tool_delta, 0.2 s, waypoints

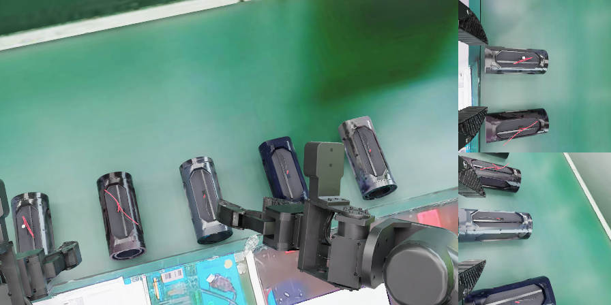R 22 865 305, -53 70 48, 84 49 21, 81. L -278 814 207, -11 90 43, 97 0 24, 80. Camera 976, 0 91 42, 100 0 0

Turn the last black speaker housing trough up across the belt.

R506500482494499496499 L500500500500500500501
